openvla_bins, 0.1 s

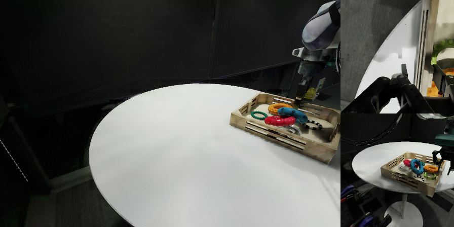R 544 -55 692, 4 87 50, -71 38 -60, 40. Camera 369, -4 -87 -49

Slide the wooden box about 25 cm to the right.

128 117 122 128 128 128 116
